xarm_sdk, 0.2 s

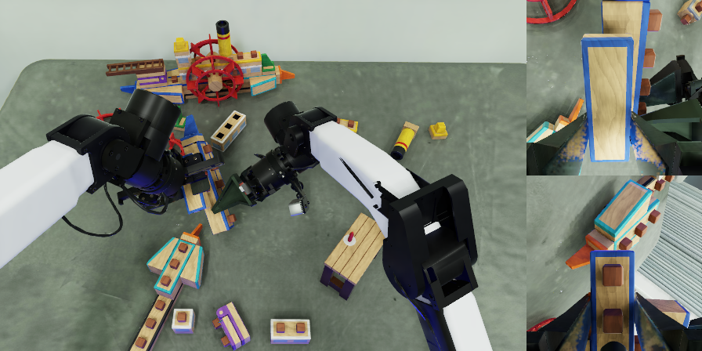R 379 66 96, -34 80 -49, -63 20 75, 31. L 374 108 152, 36 -26 -90, 17 -93 33, 31. Camera 5 -8 708, 58 0 -81, 1 -100 0
right.set_servo_cartesian([379.2, 65.8, 96.4, 123.2, 25.6, -141.2])
right.set_gripper_position(303)
left.set_servo_cartesian([374.5, 108.2, 151.7, 159.6, -16.6, 16.3])
left.set_gripper_position(301)

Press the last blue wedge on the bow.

right.set_servo_cartesian([379.4, 65.8, 96.5, 123.3, 25.6, -141.2])
right.set_gripper_position(0)
left.set_servo_cartesian([382.2, 106.6, 168.5, 157.2, -19.4, 17.0])
left.set_gripper_position(0)
